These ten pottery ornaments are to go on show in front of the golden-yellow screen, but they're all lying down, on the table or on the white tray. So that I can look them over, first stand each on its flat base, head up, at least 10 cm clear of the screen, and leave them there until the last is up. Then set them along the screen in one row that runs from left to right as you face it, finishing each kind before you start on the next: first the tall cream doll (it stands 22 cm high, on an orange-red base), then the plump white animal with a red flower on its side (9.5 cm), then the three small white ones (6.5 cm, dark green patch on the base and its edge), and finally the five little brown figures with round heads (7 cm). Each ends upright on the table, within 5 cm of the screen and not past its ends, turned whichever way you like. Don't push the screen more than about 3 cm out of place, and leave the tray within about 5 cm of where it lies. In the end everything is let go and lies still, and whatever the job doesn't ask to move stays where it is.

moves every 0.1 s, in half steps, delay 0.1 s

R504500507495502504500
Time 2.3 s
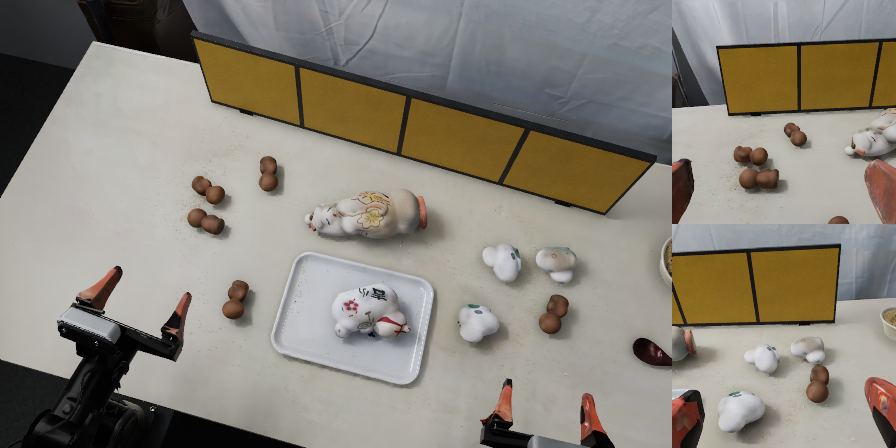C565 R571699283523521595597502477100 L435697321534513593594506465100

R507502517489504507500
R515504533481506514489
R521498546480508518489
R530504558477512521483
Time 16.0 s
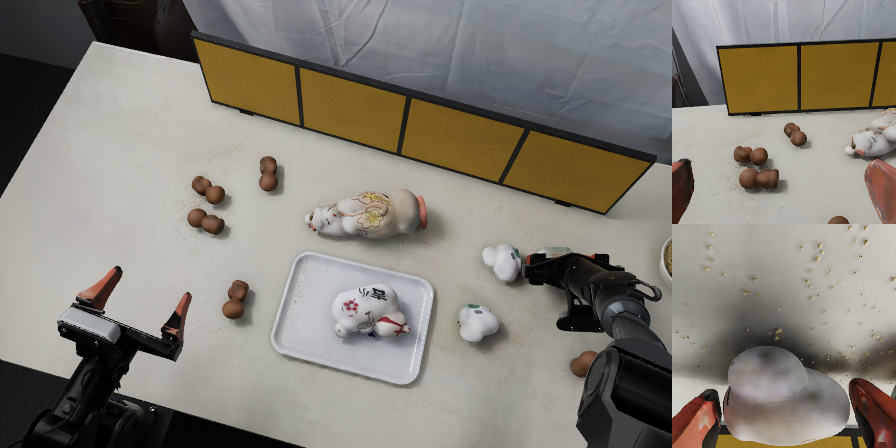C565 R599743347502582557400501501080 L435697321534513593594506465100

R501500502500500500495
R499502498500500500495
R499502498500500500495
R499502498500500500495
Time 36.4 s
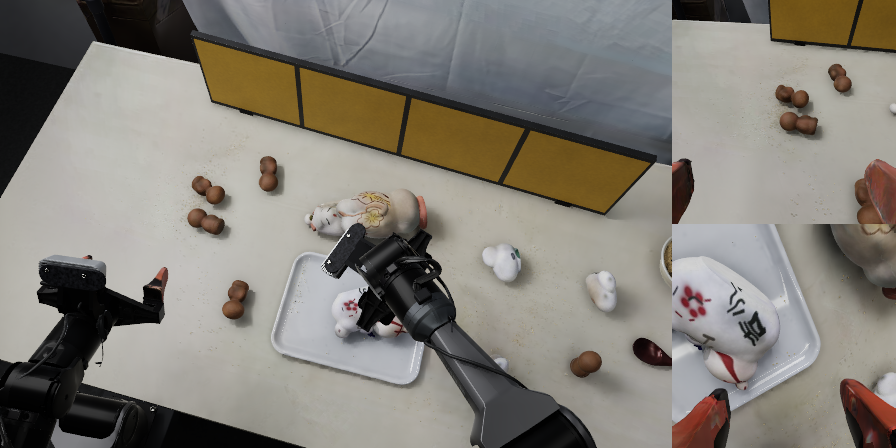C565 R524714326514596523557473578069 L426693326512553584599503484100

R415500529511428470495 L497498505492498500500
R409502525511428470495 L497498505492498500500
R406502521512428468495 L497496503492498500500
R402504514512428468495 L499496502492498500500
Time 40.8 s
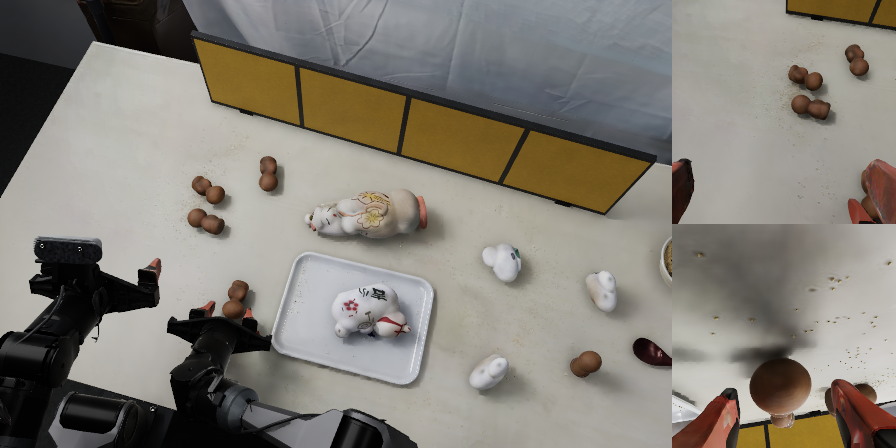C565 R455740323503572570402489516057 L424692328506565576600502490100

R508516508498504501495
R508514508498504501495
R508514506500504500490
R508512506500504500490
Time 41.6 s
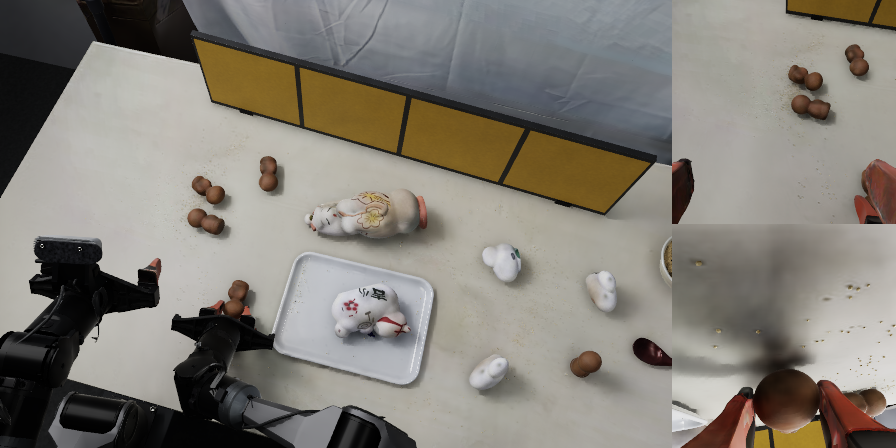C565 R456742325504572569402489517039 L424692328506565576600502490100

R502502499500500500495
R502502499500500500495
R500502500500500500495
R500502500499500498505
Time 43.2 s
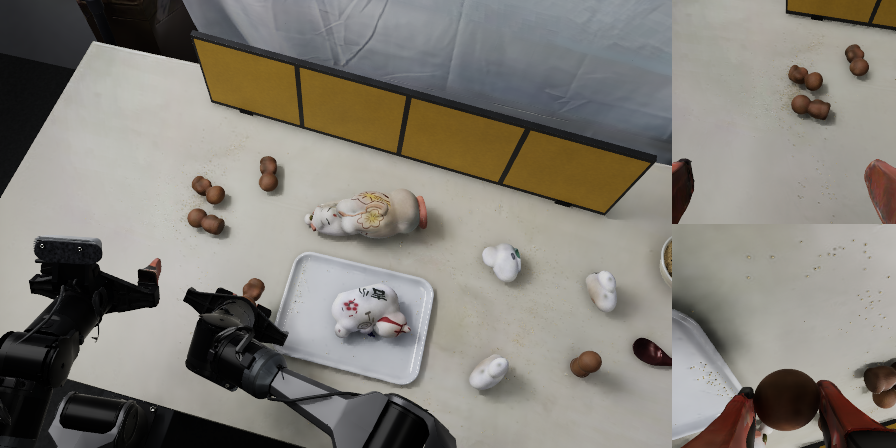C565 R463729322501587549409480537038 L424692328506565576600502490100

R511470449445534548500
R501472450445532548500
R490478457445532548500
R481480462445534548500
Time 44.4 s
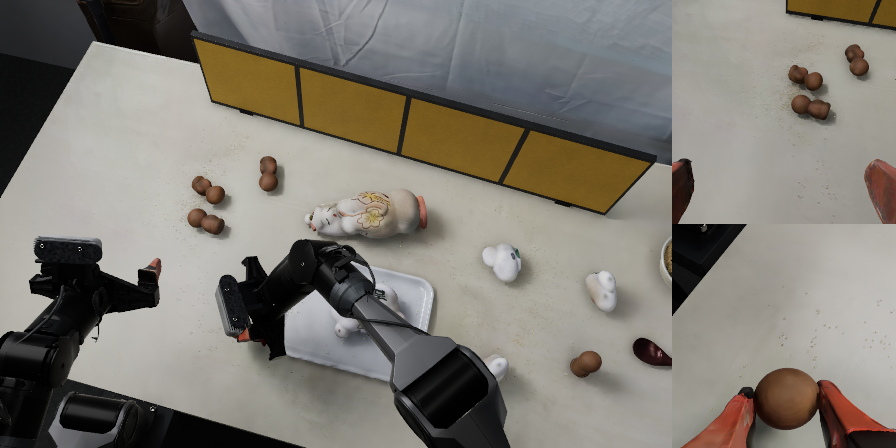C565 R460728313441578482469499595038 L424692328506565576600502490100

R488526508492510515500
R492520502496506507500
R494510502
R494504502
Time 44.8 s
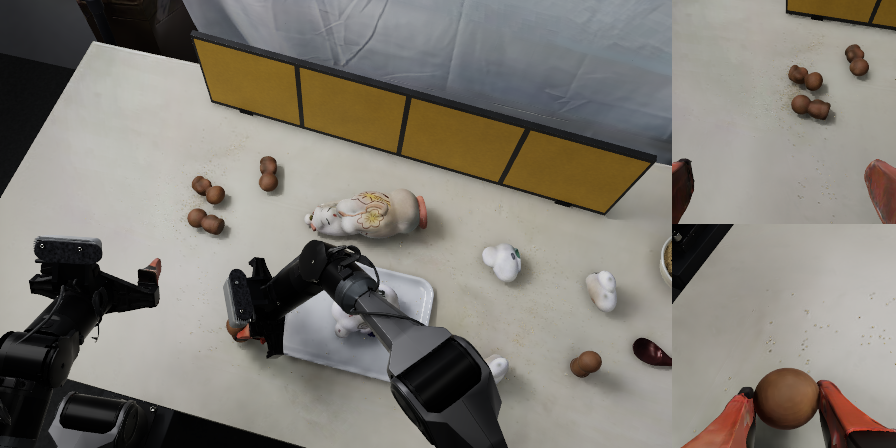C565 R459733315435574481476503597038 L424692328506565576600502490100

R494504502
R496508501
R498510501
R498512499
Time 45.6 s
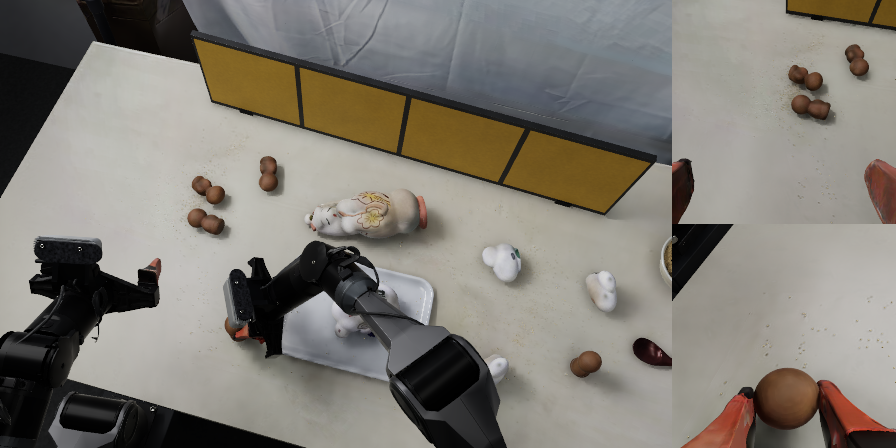C565 R458734316433572482476502597043 L424692328506565576600502490100

R501508498500500500521
hold
R496494499
R496494499
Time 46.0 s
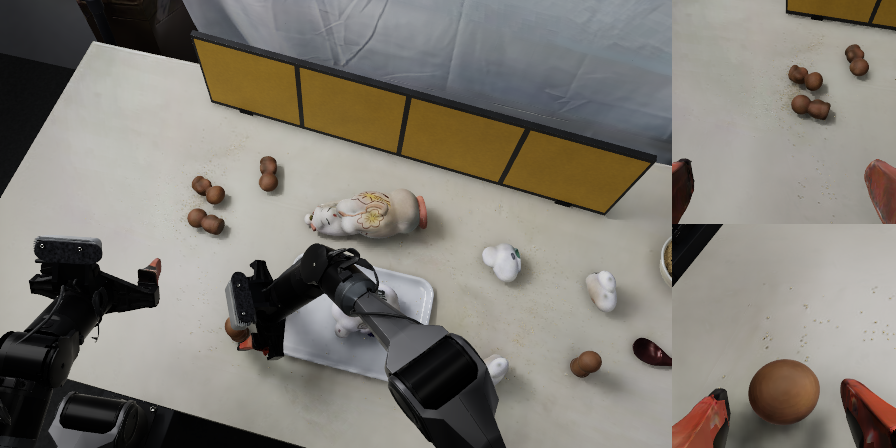C565 R459736315434573482476502597069 L424692328506565576600502490100

R498496499
hold
hold
hold
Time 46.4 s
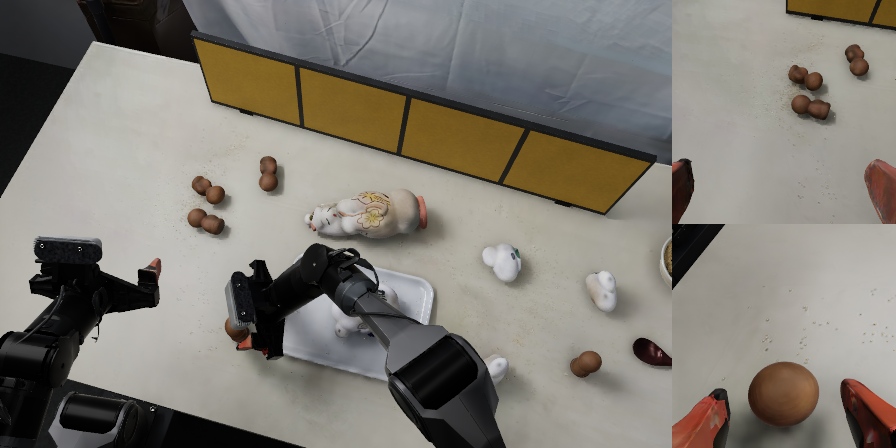C565 R458736315434573482476502597069 L424692328506565576600502490100

hold
R511470503
R524442506
R560436492503498481500
R592444479504494460500
R613480473510494439513
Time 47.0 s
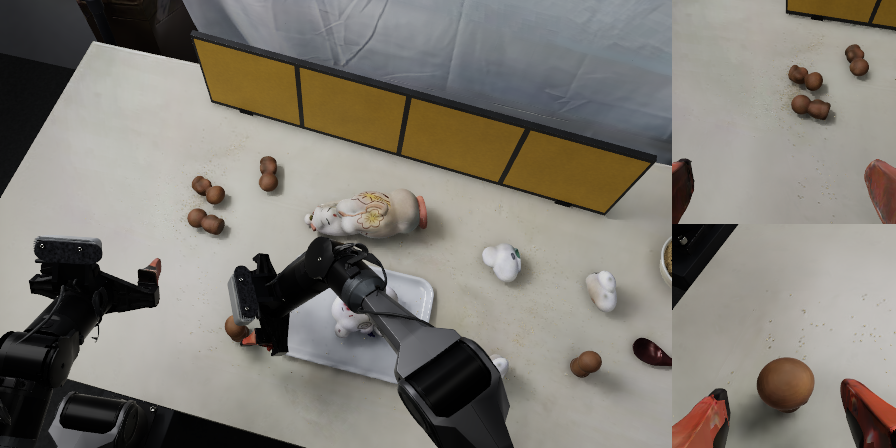C565 R462729315436575483475501597069 L424692328506565576600502490100

R621508473514494428513
R622520483521498426520
R620518492528498426514
R612502509534502433512
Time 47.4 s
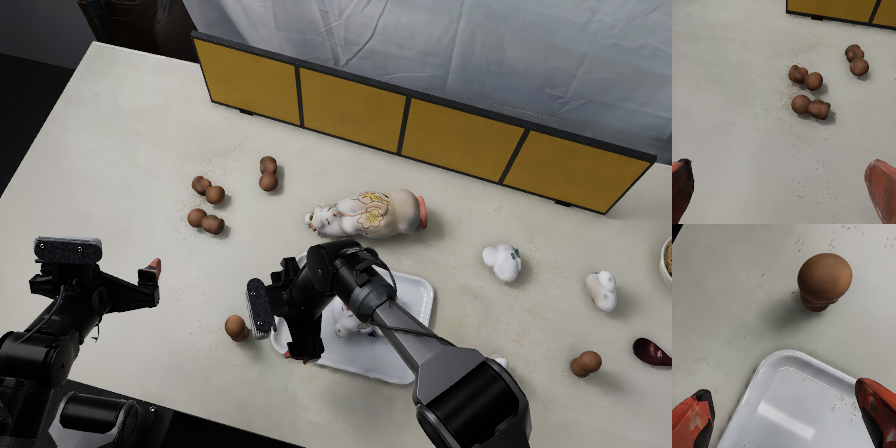C565 R481728312468594489473502596091 L424692328506565576600502490100

R606488523537502438505
R591478529538504448500
R577472531536504457500
R560472529532504466500
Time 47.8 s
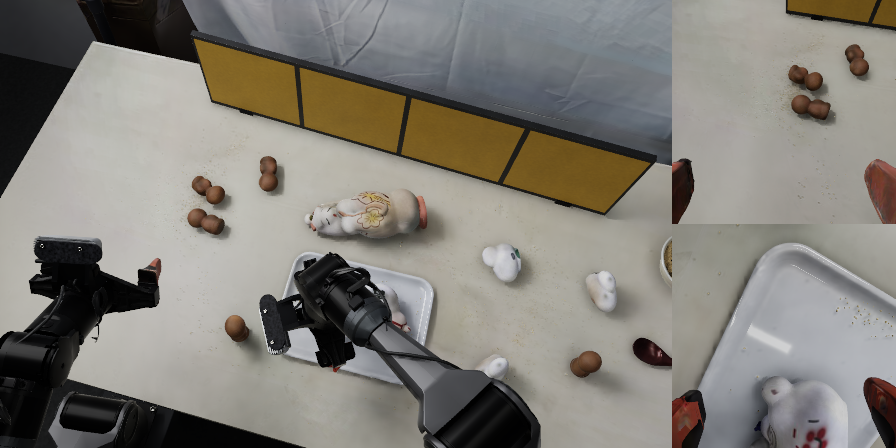C565 R496727315499600508471492596099 L424692328506565576600502490100

R547474527526504474500
R529480517518502483500
R517488508510502491500
R509492504505502495500
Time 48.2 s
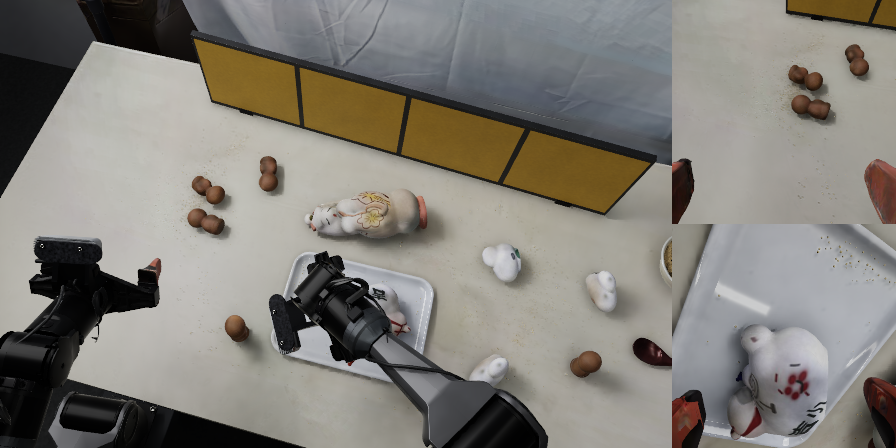C565 R502724318511597520471484594099 L424692328506565576600502490100

R507494502
R505494503
R505494503
R502494501
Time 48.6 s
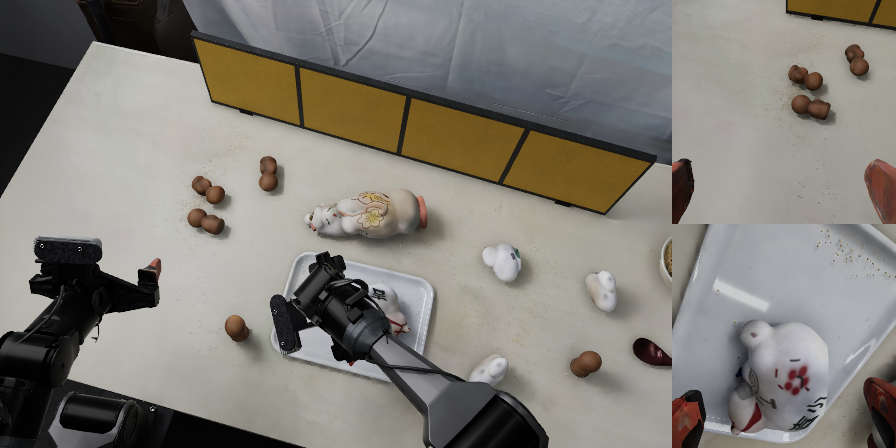C565 R503723318512597521471483594099 L424692328506565576600502490100

R501494502
hold
hold
hold
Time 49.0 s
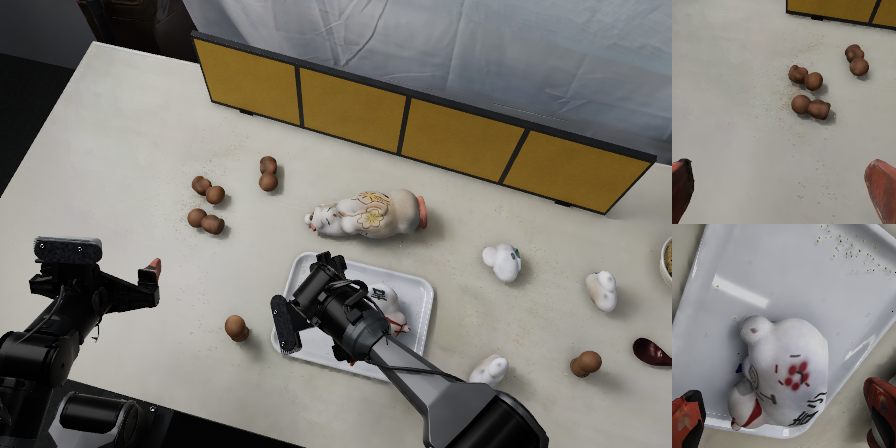C565 R503723318514597521471483594099 L424692328506565576600502490100

hold
R504528507495502495500
R511556511489506491500
R516578512486508487500
R522590511484508486500
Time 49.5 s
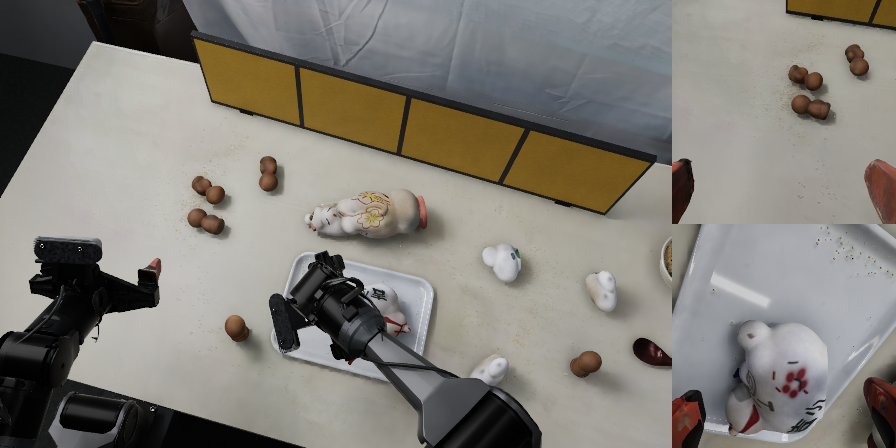C565 R503726319515597519472486595099 L424692328506565576600502490100

R524580512489506489500
R520568513492506492500
R516554512497504497500
R511546511
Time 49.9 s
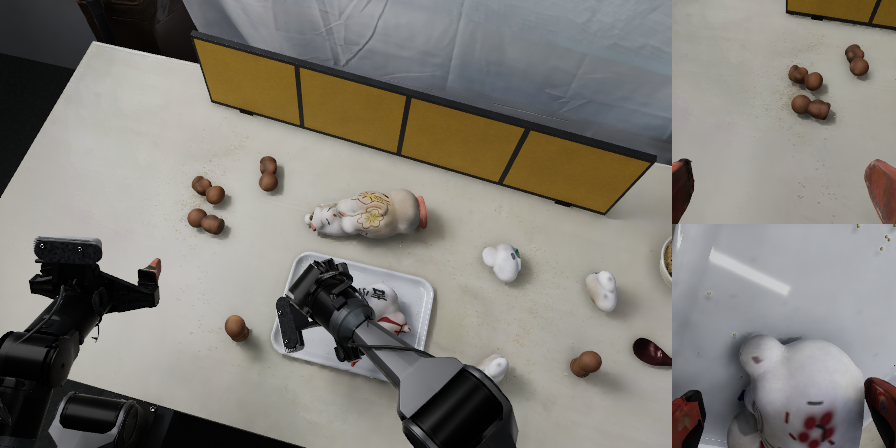C565 R506737320522597512474494596099 L424692328506565576600502490100

R509534510
R511526503
R511520501
R512518499
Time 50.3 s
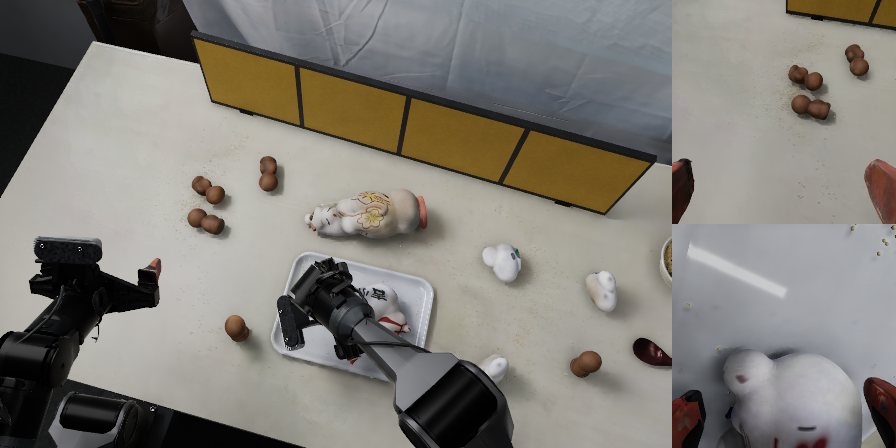C565 R506740321521597514474492596099 L424692328506565576600502490100

R510518499495502497494
R510518499495502497494
R510514499498502499488
R506508500498500501488
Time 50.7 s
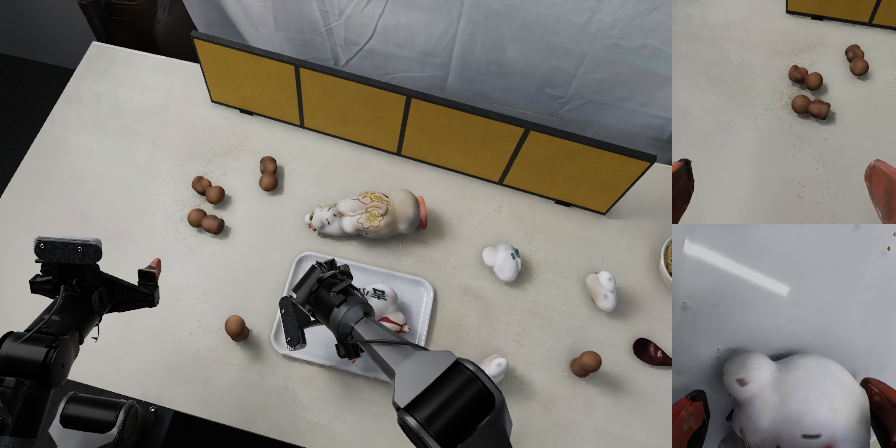C565 R507742321522597512475493597092 L424692328506565576600502490100

R502504499500500500488
R501502498498500499488
R501502498498500501494
R501502498498500501494
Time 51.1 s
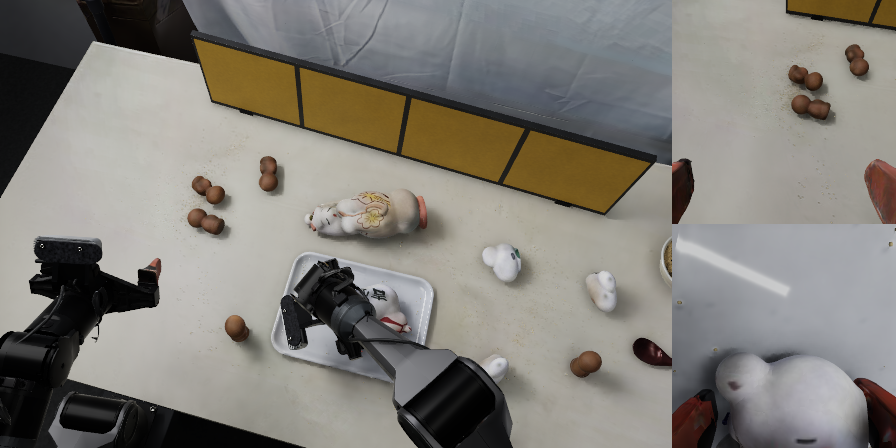C565 R507742322522597513475493597084 L424692328506565576600502490100

R501502498499500498494
R501502498499500498504
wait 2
R499474498501500502500 L500492515504498499500
R498448499504500505500 L500486529508496498500
R497430503504514515500 L502476547514496496500
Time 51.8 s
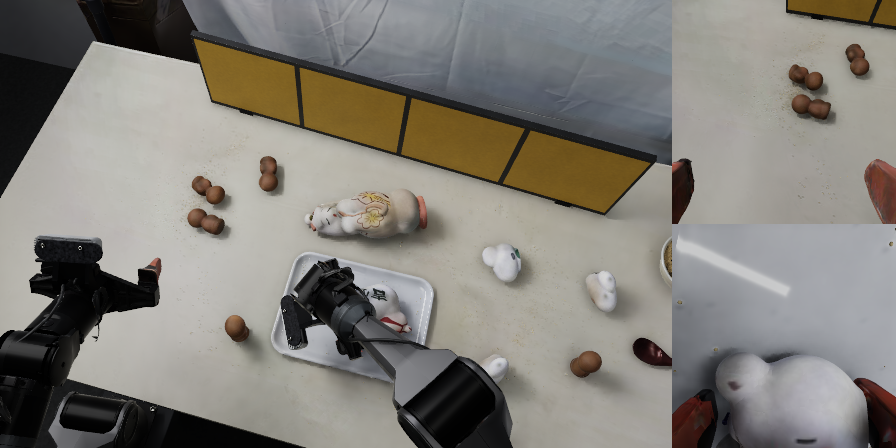C565 R507742322522597512475493597084 L423692328506565575600502490100

R492412510507526525500 L504468559519494495500
R485420521508542535500 L511462572525496491500
R481432528507552540500 L517458578526496491500
R476444533505558542500 L531454585530500488495
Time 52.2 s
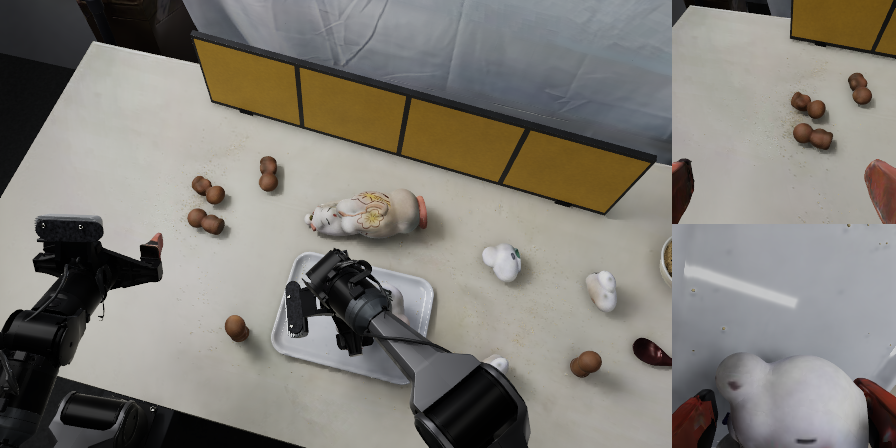C565 R507734322514599509491493599084 L424689338505559581600501494100

R475448538504562545500 L541452590531504485495
R473448545504564545500 L555454589530510481500
R472446549504566546500 L567458585530514479500
R474442555506566546500 L578464574527518478500
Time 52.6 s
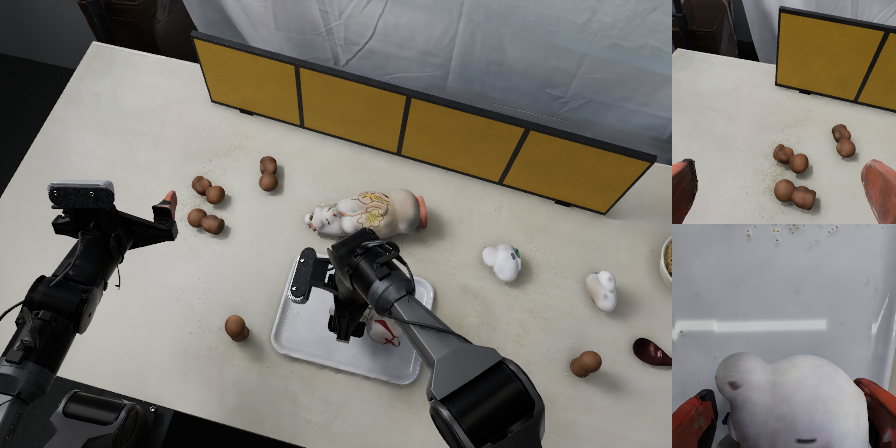C565 R506731325498600503526497596084 L431683352511547588599495491096

R475440559504566546500 L587468568524522475500
R478436564504566546500 L596476557520526474495
R479432568504566546500 L600480547517530472495
R484430571502566547500 L607486535513534472500
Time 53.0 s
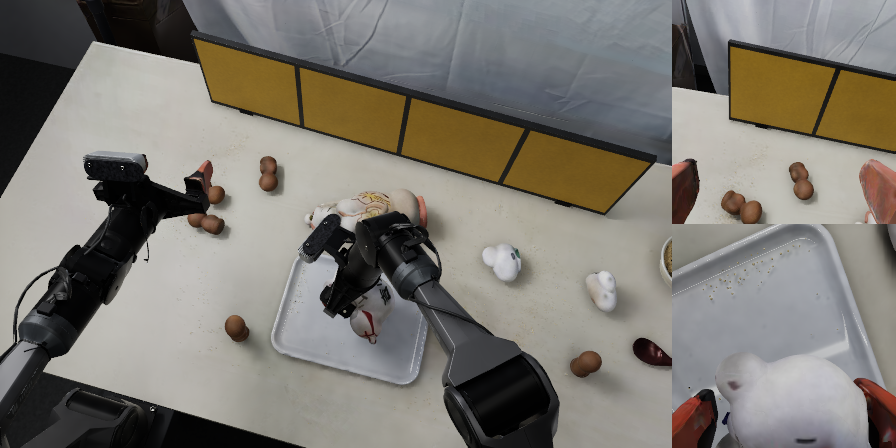C565 R505728330481598504556507583084 L443681362523537590597486480093

R486428572502566547500 L612492523509538471500
R491426575501566548500 L615500512502540470500
R496426578501566548500 L613504502500542469500
R503422580501566548500 L609510491494542469500
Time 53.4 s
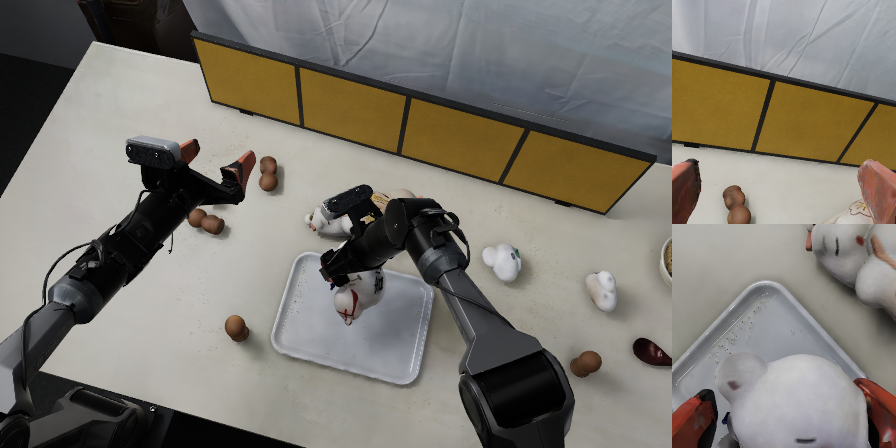C565 R504721340462592512580527553084 L462682368547528584587472460091

R508422581499564548500 L607514483492542469500
R514420581499564548500 L601516475488542470500
R518416582499564548500 L595516468486540471500
R525412584497564551500 L585516462484538473500
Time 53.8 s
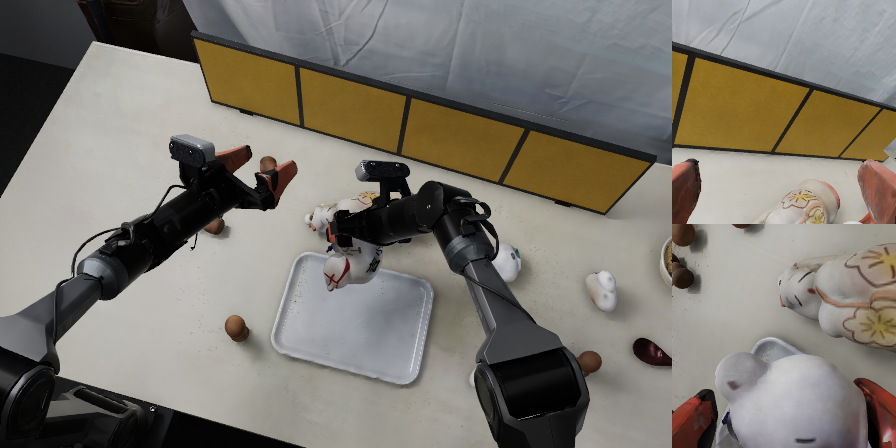C565 R507715349450584521586545525084 L476685367566524571573458446091

R529410583497562551500 L576518461483538476500
R534410578499558548500 L564516460484534479500
R536412573500552546500 L555512460483530482500
R534418563503544541500 L544508465486524485500
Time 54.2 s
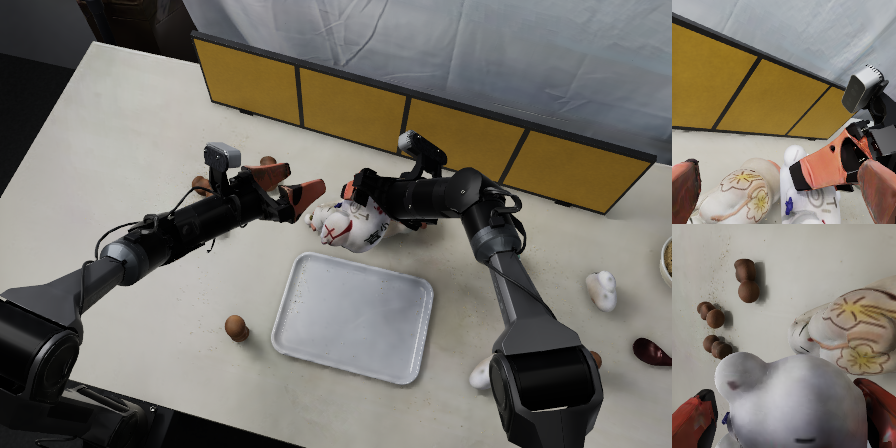C565 R512707360441573535576565493084 L489690361582521554555444438091

R530422558504540536500 L537506469486522487500
R525430547504532530500 L528504474491518488500
R519434540507526525500 L523502477491514490500
R512444528509516516500 L514498484496508493500
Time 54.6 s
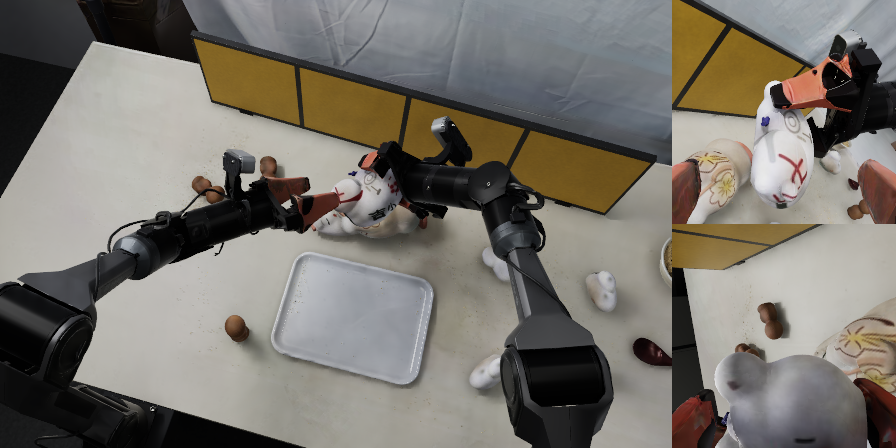C565 R518701368438563546558577474084 L496693356589519541543435437091

R504450522509510510500 L508494490499504496500
R500456516510506506500 L503492495
R500456515510506506500 L501492498
R499458513511504503500 L501492498
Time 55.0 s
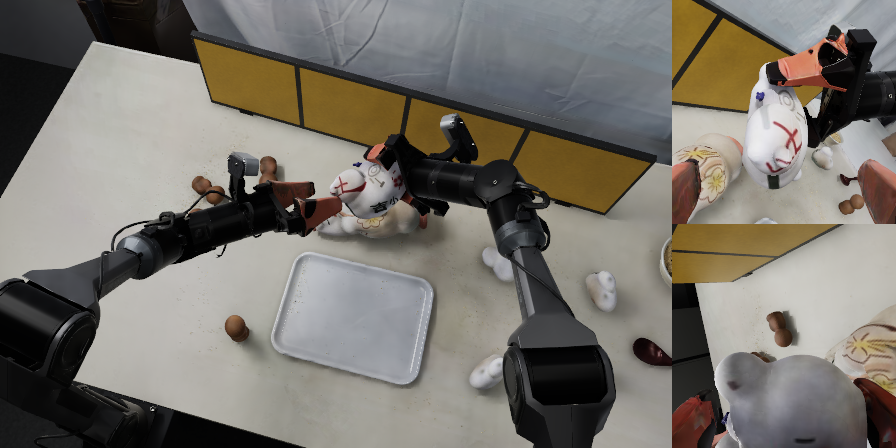C565 R519700370437561548554579471084 L497693355590519539541434437091

R499458513511504503500 L501492498
R499462511509504504500 L501494498
R498468507507502504500 L501494498
R499476502 L501496498
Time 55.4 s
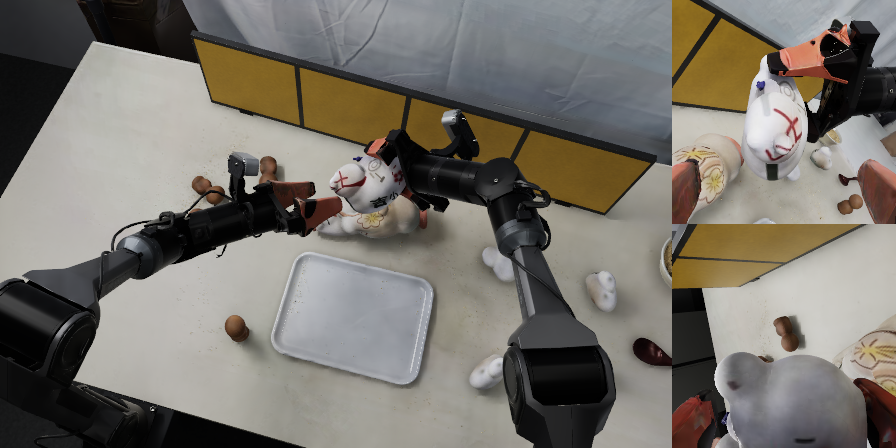C565 R519698371438559551553580472084 L497693355590518539540434437091

R500486500
R500494500
hold
hold
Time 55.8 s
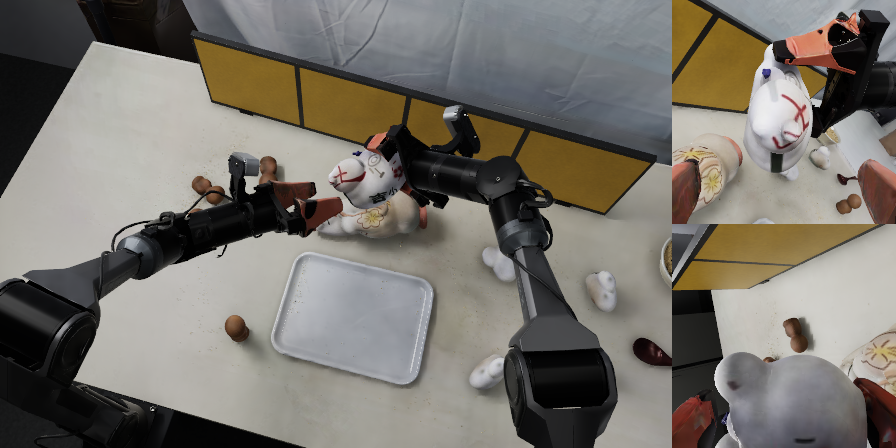C565 R518695372437557552552581473084 L497693354591518538540433437091

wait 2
L525510510498500499500
L551522521
L568526529
L570532535496496501500
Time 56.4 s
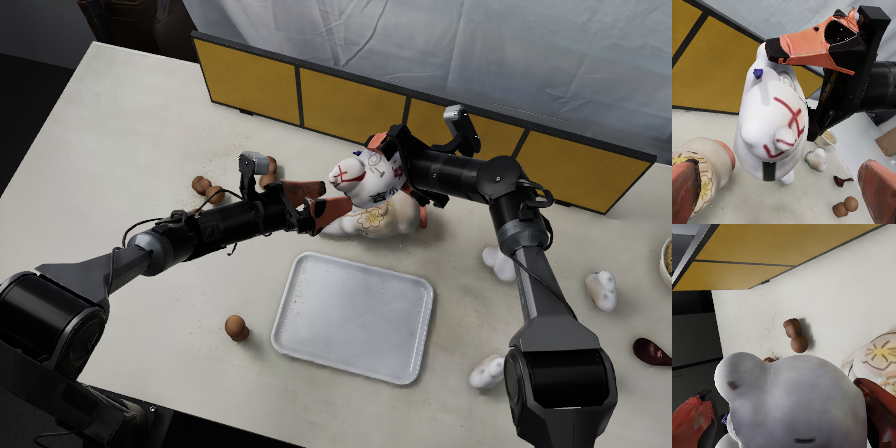C565 R519695372437557552552581473084 L503693355591516537538433436091

L559528534497494503500
L550526532497494503500
L538522527497496503500
L532518525
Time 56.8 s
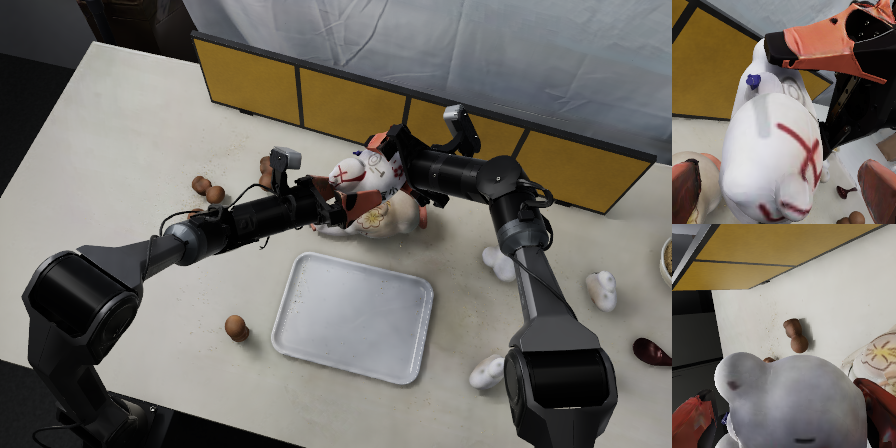C565 R519695372437557552552581473084 L513696359591516538538432437091

L517516518
L508514512
L500514508
L498514507
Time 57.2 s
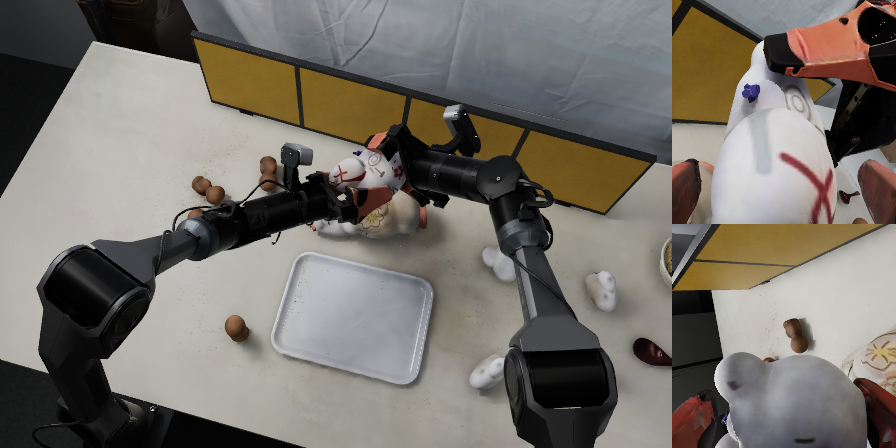C565 R519695372437557552552581473084 L516696361591516538538432437091

L498514507497496503494
L498514507497496503494
L500512506499498502488
L499508504499498502488
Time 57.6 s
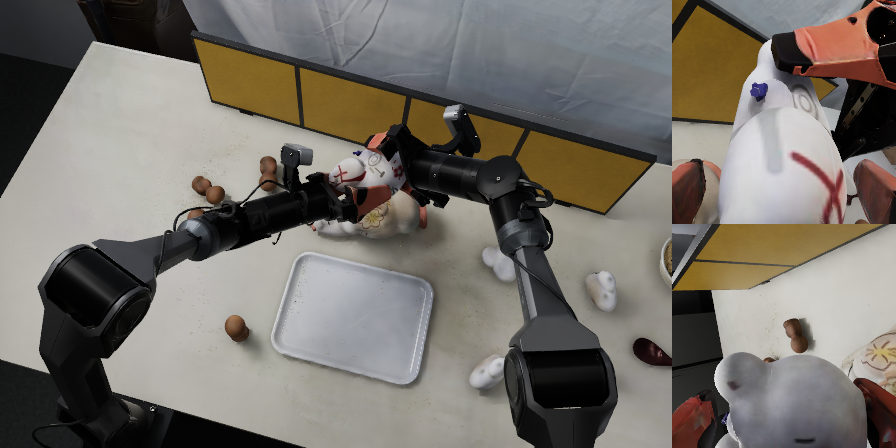C565 R519695372437557552552581473084 L516697362591517538539432438084

L501504502501500502488
L500500500501500502488
L500498500502500499488
L498498501500500500488
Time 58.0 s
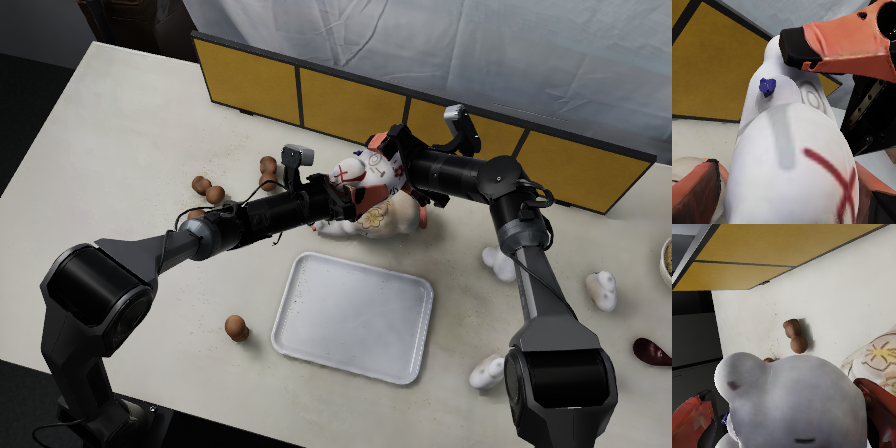C565 R519695372437557552552581473084 L516698362590518539540432439068

L498500501500500500488
L498500501500500500494
L498500499500500500494
L499500498500500500494
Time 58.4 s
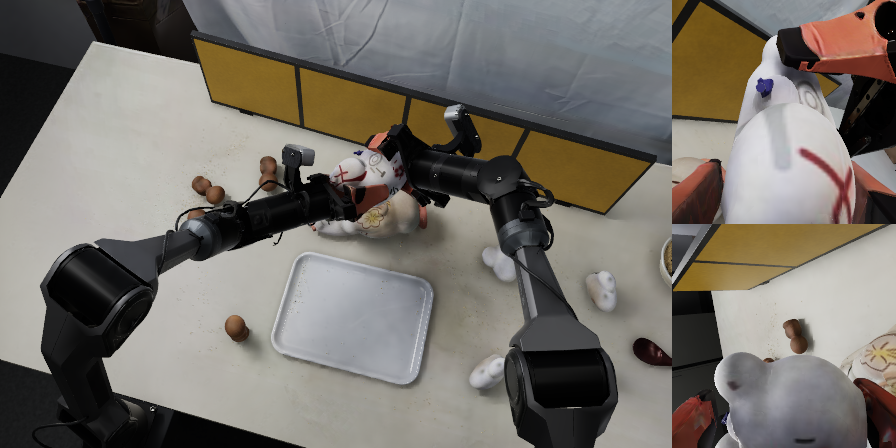C565 R519695372437557552552581473084 L516698362591518538540432438065

L499500498500500500504
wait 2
R499500498500500500516
R499502498500500500516
R509492489500500500511
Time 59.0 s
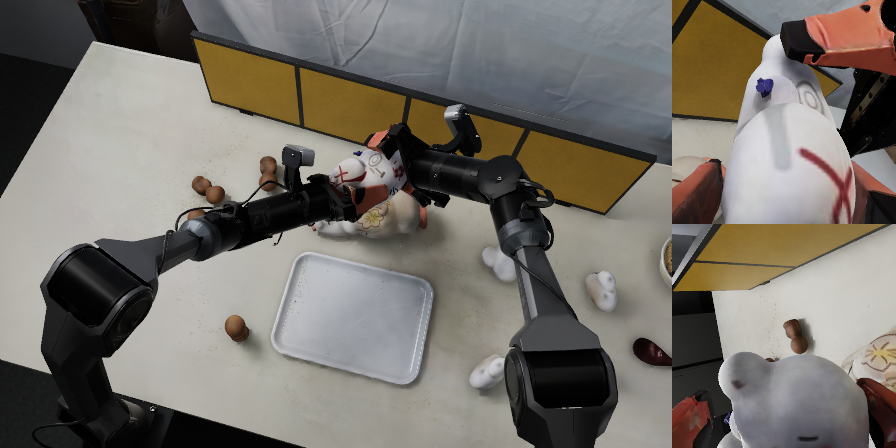C565 R519694372437557553552581474093 L516699362590519539540432439065

R521488480 L502492499
R537478467 L504488499
R551472459 L504488499
R556470456 L504490499
